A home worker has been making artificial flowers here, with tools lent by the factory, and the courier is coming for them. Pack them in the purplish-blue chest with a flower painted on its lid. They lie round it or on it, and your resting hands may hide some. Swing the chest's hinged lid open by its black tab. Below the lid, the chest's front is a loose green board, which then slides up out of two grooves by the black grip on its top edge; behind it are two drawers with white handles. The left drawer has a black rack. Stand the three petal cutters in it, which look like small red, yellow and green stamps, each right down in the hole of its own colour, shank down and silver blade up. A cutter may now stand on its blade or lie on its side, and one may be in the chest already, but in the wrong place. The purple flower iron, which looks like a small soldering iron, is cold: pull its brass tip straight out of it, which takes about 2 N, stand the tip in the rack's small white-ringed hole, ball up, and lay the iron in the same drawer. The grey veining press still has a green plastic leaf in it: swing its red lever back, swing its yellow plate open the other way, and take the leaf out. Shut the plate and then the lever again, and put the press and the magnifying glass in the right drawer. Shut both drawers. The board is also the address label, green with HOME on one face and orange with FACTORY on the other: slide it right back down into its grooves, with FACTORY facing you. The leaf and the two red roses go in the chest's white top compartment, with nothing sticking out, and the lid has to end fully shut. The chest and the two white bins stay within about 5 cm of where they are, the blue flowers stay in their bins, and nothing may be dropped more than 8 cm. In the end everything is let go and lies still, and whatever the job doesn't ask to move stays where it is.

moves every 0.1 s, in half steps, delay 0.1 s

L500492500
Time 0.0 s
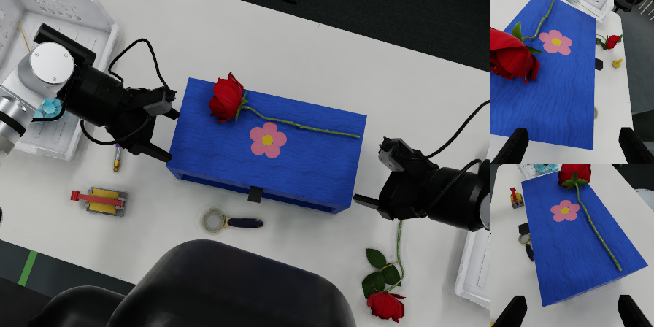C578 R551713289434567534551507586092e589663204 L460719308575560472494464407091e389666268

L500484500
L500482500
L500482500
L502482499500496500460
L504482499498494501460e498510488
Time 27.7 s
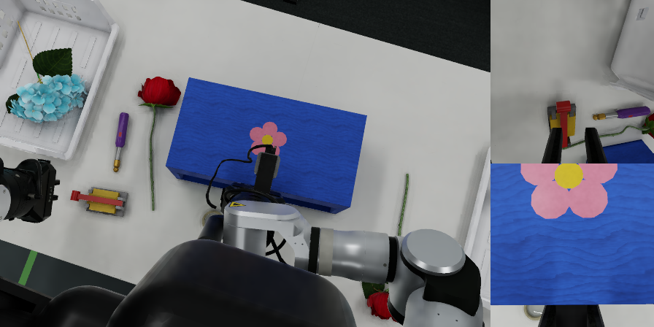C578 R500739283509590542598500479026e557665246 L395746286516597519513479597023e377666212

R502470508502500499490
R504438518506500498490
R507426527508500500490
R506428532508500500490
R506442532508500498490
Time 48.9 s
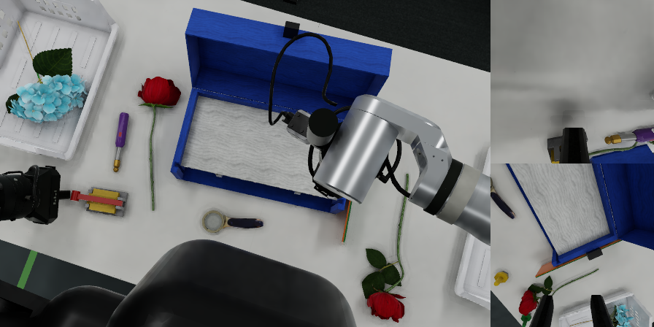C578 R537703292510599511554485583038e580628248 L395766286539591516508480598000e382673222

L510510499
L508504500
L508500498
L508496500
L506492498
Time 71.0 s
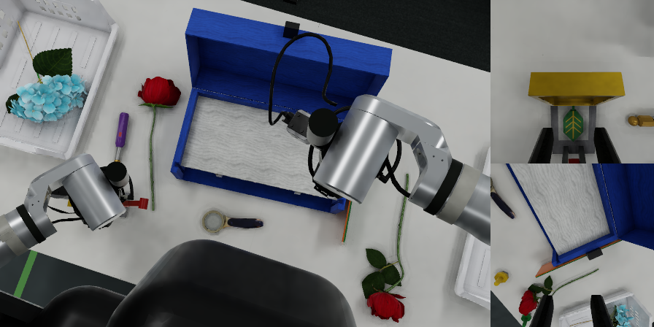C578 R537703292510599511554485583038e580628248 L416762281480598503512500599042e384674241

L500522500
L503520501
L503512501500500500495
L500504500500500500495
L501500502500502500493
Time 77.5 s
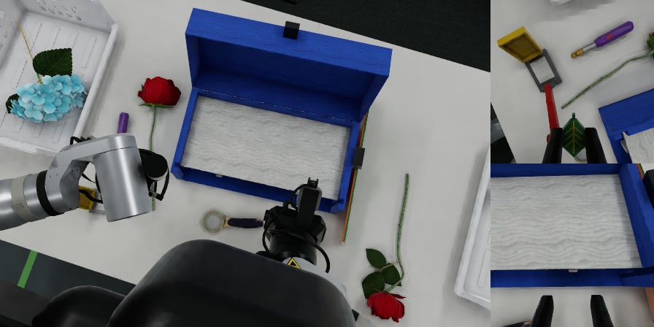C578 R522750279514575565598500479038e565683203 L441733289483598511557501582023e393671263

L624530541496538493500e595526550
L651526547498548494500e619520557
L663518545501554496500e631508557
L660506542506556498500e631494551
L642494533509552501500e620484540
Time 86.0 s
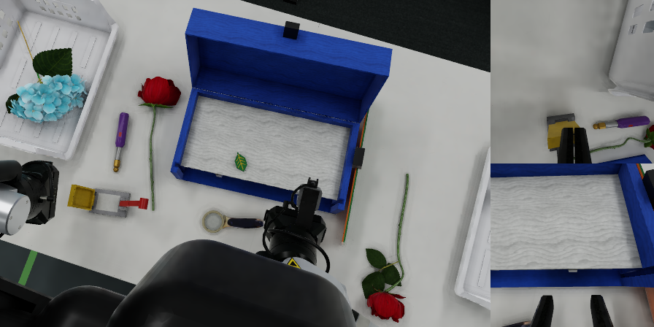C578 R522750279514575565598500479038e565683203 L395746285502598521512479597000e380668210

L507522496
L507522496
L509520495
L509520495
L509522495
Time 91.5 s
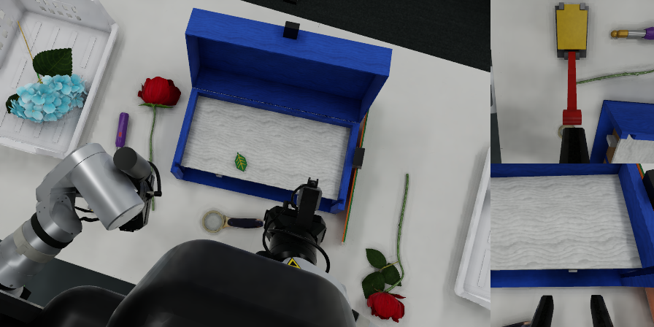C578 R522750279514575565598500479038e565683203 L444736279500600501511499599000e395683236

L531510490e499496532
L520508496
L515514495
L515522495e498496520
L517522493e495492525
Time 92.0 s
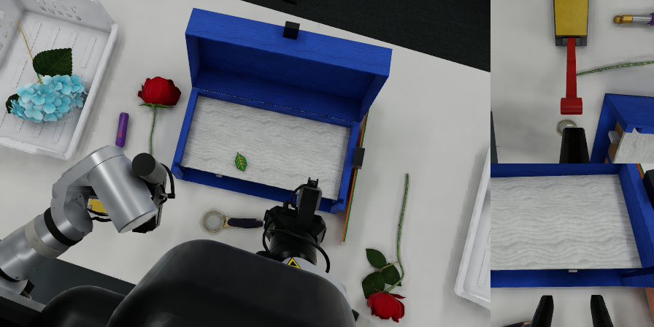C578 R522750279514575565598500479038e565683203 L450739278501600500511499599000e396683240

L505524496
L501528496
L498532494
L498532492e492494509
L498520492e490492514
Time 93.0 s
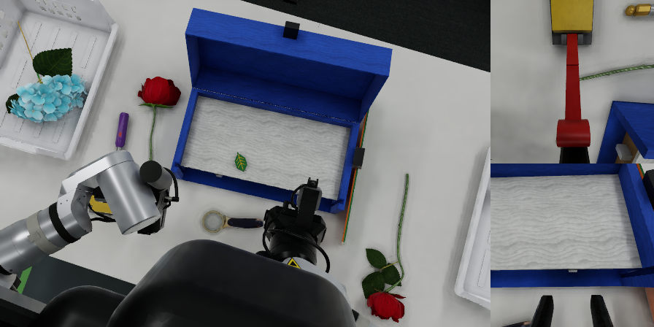C578 R522750279514575565598500479038e565683203 L447746278500600500512500599000e392679244

L477492501e474480510
L473490502
L472490498
L470490503
L477492501
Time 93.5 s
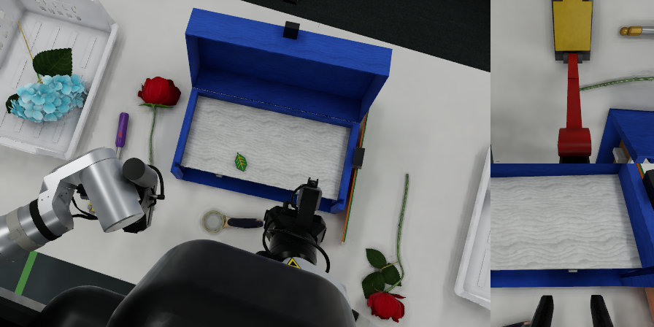C578 R522750279514575565598500479038e565683203 L441744278501600500512500599000e386675244

L475494501
L473494502
L468494504e474476504
L470494503e474474504
L473496502
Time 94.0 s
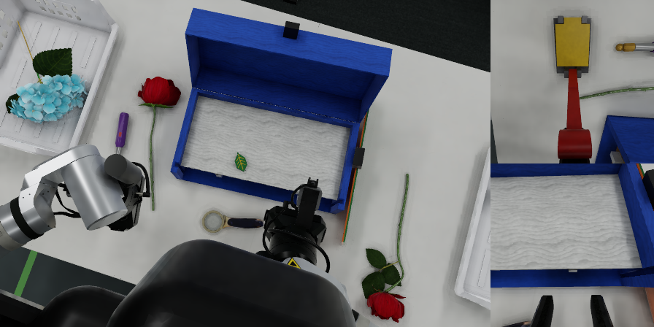C578 R522750279514575565598500479038e565683203 L435742279501600500512500599000e381671244

L473498502
L471500503
L467500502
L465500503
L473500502
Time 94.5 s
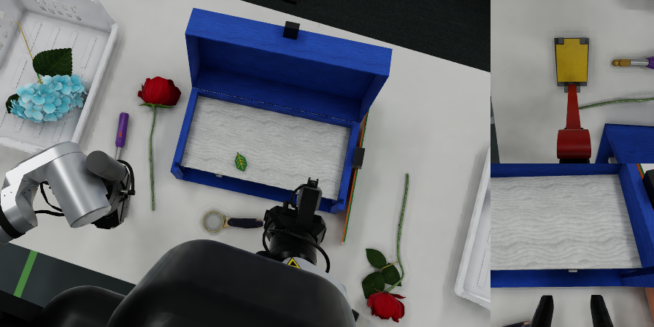C578 R522750279514575565598500479038e565683203 L429742280501600500513500599000e377667243

L473504502
L471508501
L465510503
L473506500
L475508501
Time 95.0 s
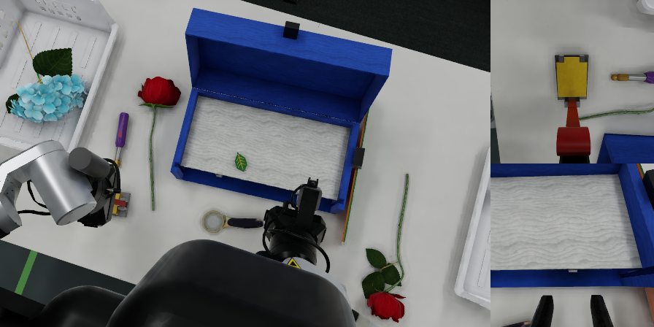C578 R522750279514575565598500479038e565683203 L423743281501600500512500599000e373663241

L473514502
L469516501
L475512500
L479512500
L482514502
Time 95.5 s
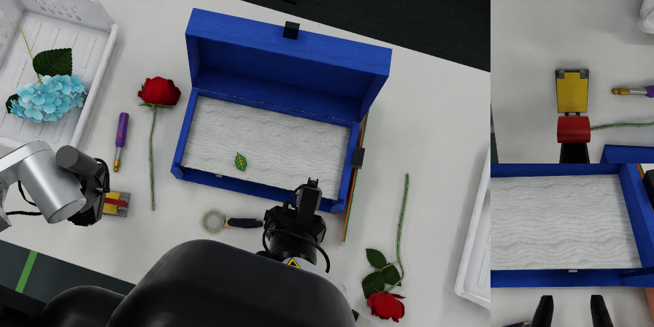C578 R522750279514575565598500479038e565683203 L418746282501600500513500599000e372662240

L481516500
L483514499
L485512498
L485512500
L489508499
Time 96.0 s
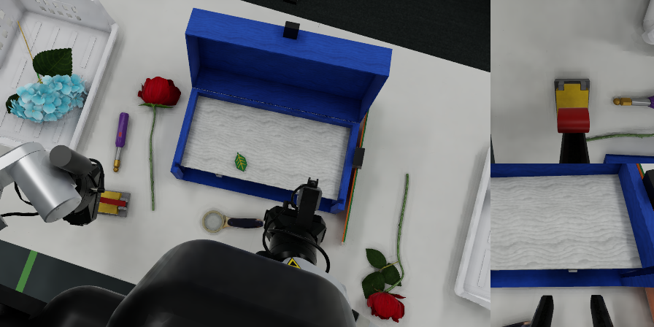C578 R522750279514575565598500479038e565683203 L414749282500600500512500599000e371661239

L491508499
L494510500
L493510498
L495510497
L495510497
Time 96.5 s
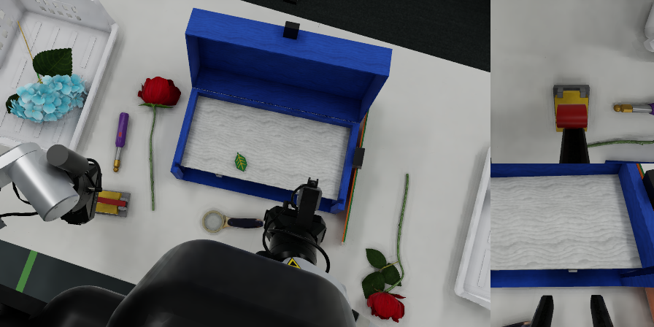C578 R522750279514575565598500479038e565683203 L413751283500600501512499599000e372662239

L494510495
L496510495
L496510495
L498512492
L498512492
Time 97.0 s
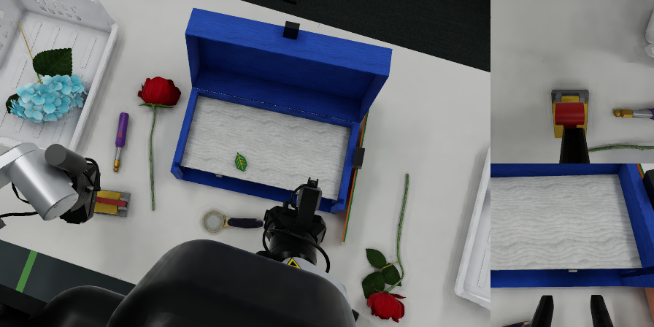C578 R522750279514575565598500479038e565683203 L412753283500600501512499599000e372662238

L498510494
L496510495
L498510494
L498510494
L498510494
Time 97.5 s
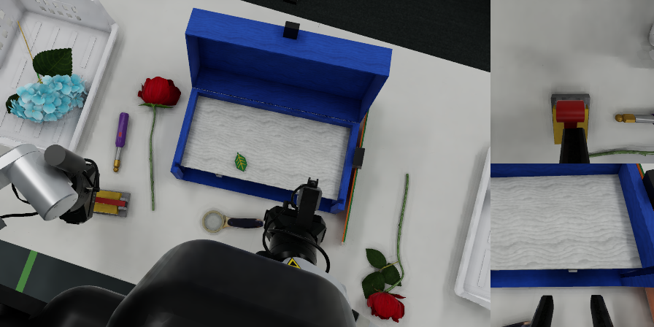C578 R522750279514575565598500479038e565683203 L411754283500600501512499599000e372662238

L500508494
L500506494
L500504494
L500504494
L502502493
L502502493
L501502496
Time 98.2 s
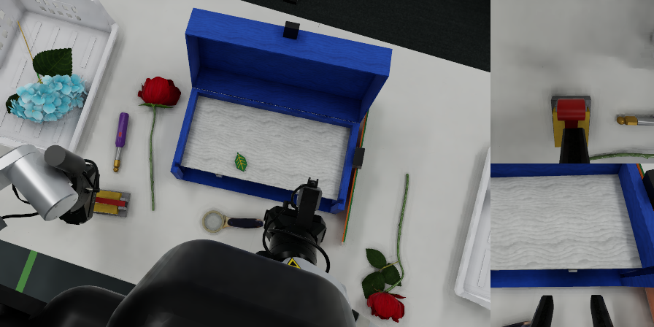C578 R522750279514575565598500479038e565683203 L411755283500600501512499599000e372663238

hold
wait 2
L500504500
L498506501
L498508501
L498506501
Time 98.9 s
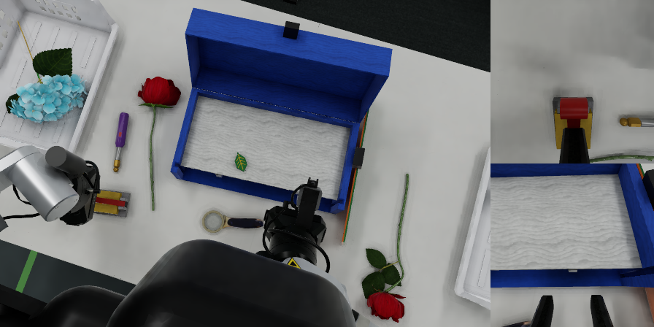C578 R522750279514575565598500479038e565683203 L410756282500600500513500599000e373663238

L500506500
L500508500
L500508500
L498508501
L499508503
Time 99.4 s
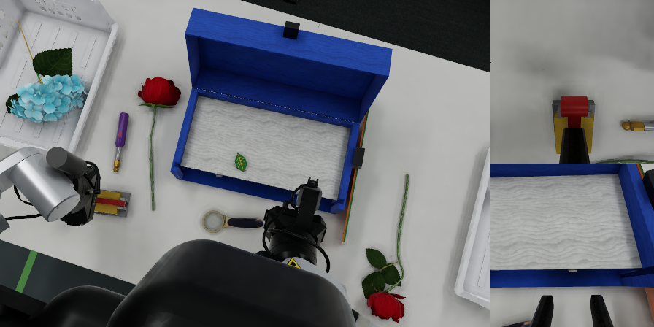C578 R522750279514575565598500479038e565683203 L410758282500600500513500599000e373664238

L499508503
L501508502
L500506500
L500504500
L500504500
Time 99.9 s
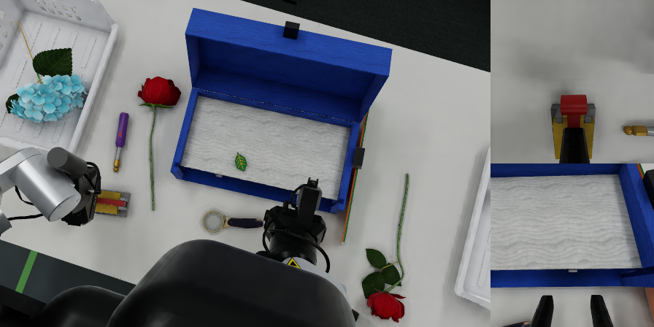C578 R522750279514575565598500479038e565683203 L410759282500600500513500599000e374665238

L500504500
L500504500
L501504502
L501504502
hold
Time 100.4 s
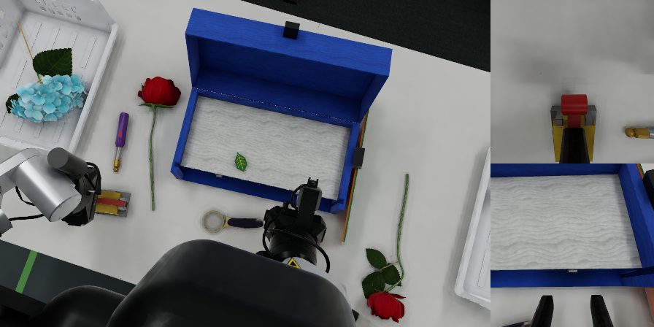C578 R522750279514575565598500479038e565683203 L410760282500600500512500599000e374665238

L500504500
L500504500
L500504500
L500500500
hold
L500498500
L499496498
hold
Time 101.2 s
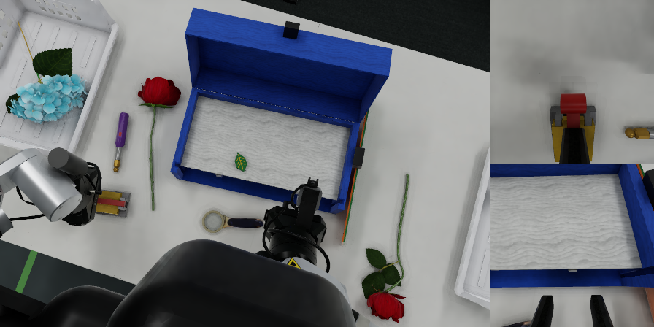C578 R522750279514575565598500479038e565683203 L410760282500600500513500599000e374665238

L497486499
L496474501
L497470505
L500470506501502502500
L506472505500504500540
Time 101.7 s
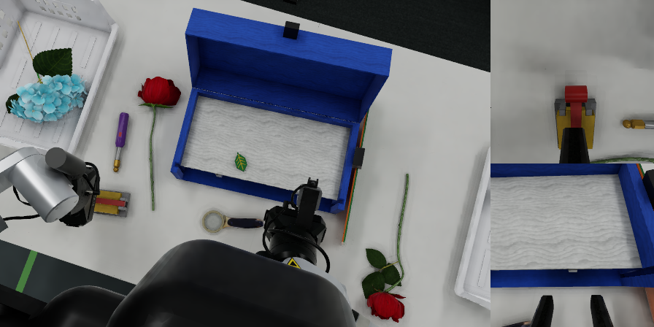C578 R522750279514575565598500479038e565683203 L410756281500600499514501599000e372663239

L510476505502506499540
L532462502500518500531
L553448496498530501512
L570442495499536498500
L567444493497536499500
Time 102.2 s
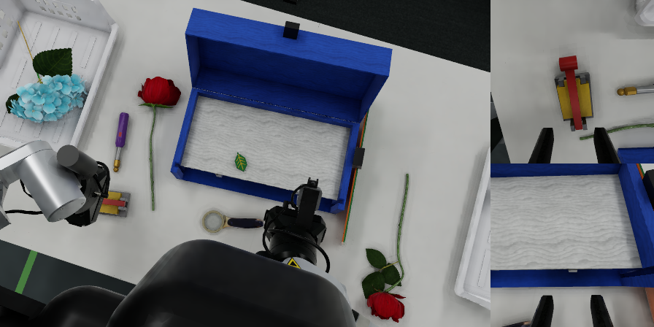C578 R522750279514575565598500479038e565683203 L420745280499600498533502594041e372661244

L567444493497536499500
L568444495497538499500
L542466499500522500500
L516488503502506499500
hold
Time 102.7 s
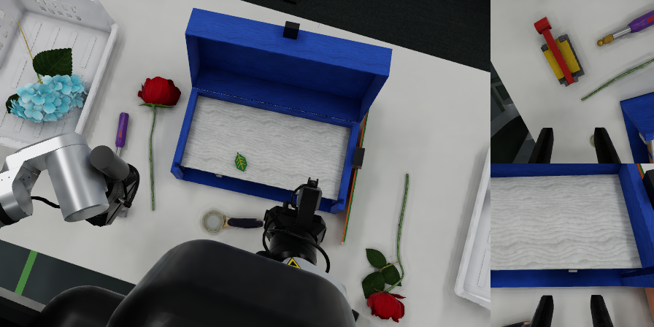C578 R522750279514575565598500479038e567682202 L432735279498600497553504585042e376662251

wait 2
R514496491e513494489
R552482471501502502500e545476465
R592466446e577452438
R608452430e590432427
R592448433e580428435
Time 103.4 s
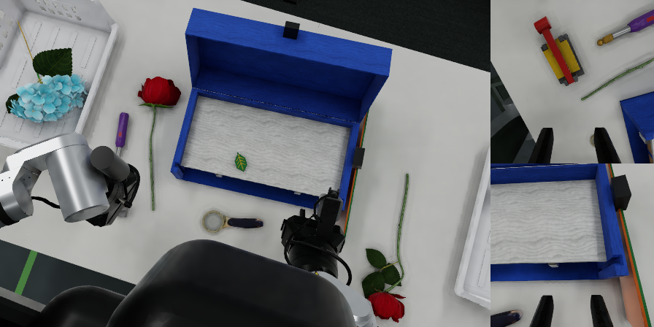C578 R536743270513574566598501478038e575677195 L432735279499600497553504585042e376662251

R561460454499498496500e551446457
R526484477e523474480
R508496493
hold
hold
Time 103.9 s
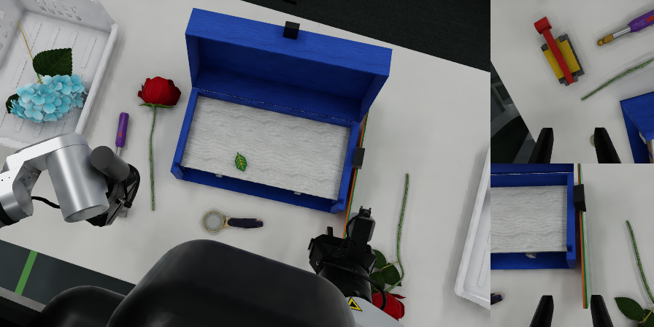C578 R543738264514574566598500479038e584668188 L432735279498600497553504585042e376663252

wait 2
L502502499e502502499
L508504500499506498500e505504503
L515510500497512497500e510510505
L523514499497518497500e516514510
L530518497496524495500e521520512
L539520496494530495500e528522514
L544524494494534494500e533526517
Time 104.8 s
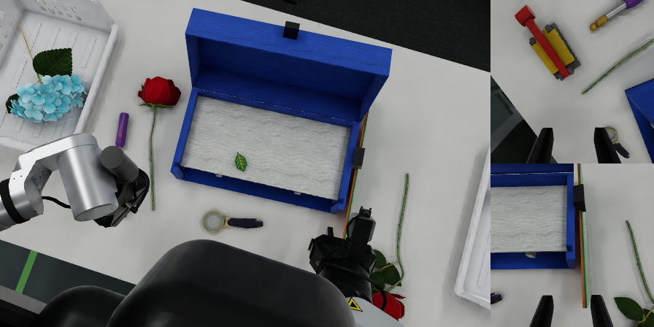C578 R543738264514574566598500479038e584668188 L437739278500600493569505573042e380666254

L550524493494540494500e536526520
L554526491493546492500e540526521
L560526491495552491500e547526523
L563526488495552491500e550526526
L569526487495558491500e557524528
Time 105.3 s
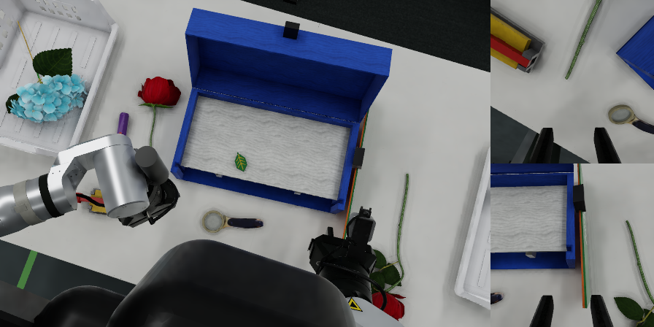C578 R543738264514574565598500479038e584668188 L451746274502599486593503536042e390672259

L569524487495562491500e562522529
L571522486497564490500e563520528
L569520487500566492500e566516530
L567518487500568492500e568512529
L565516488500570494500e570508528
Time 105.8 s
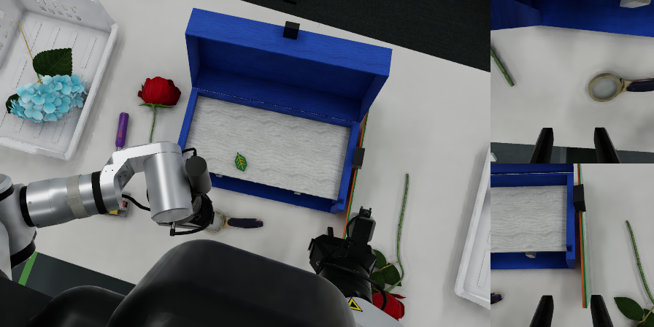C578 R543738264514574565598500479038e584668188 L467752270500598482597496475042e406677266

L562514489500570494500e572504528
L558514492501570496500e570500524
L553512496503568497500e570498522
L549508497503568497500e567494521
L544508501504564499500e564492517
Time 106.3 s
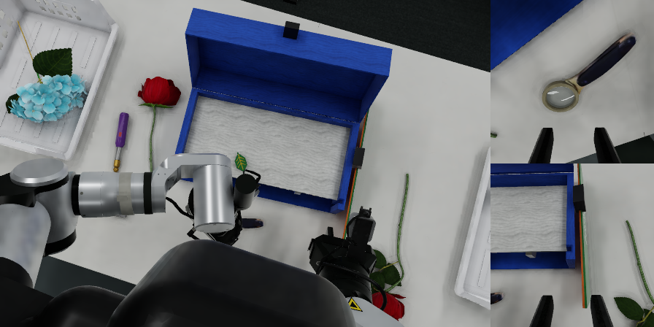C578 R543738264514574566598500479038e584668188 L480756267492599485562493422042e422677271

L541506504504560501500e562490516
L538504507506558500500e559488513
L533502511507552502500e552488511
L527502512506546505500e549488508
L524500511506542505500e542488506
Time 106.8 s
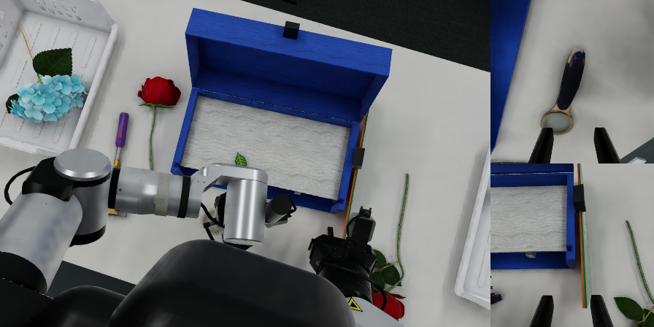C578 R543738264514574566598500479038e584668188 L488757269485599494516497401042e436675274

L520498510505536503500e533488506
L516498510505528503500e526490504
L512498511503520503500e520492502
L509498508503512501500e513496500
L504498505e504498501
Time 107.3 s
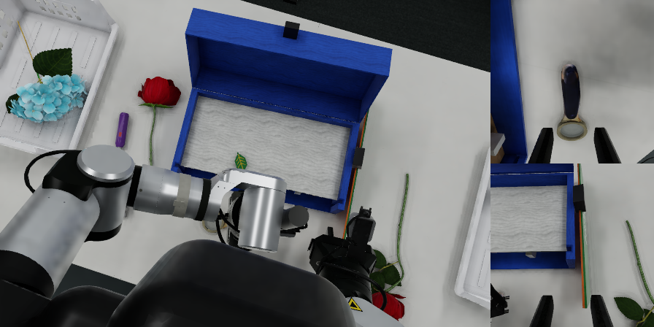C578 R543738264514574566598500479038e584668188 L491757271483598501494500400042e442673275

hold
hold
hold
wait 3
L502512499
L502524499
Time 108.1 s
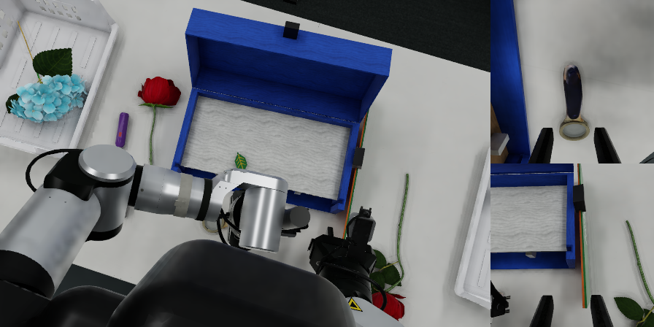C578 R543738264514574566598500479038e584668188 L492758271483598502493500400042e443673275

L501530497500496500500
L499532496
L499520496
L499520496
L501526497
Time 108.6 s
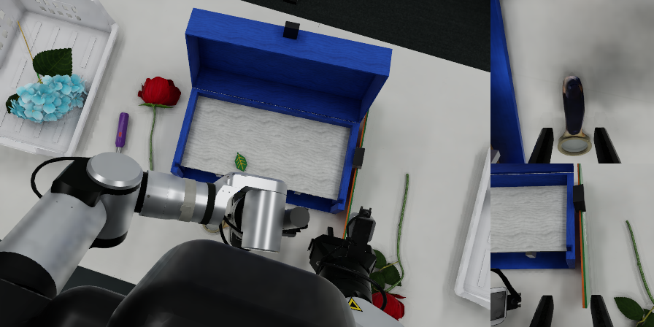C578 R543738264514574566598500479038e584668188 L492764271483599502495501400042e445674272

L499524498
L497518499
L497518499
L499512496498498501460
L499504496498498501460
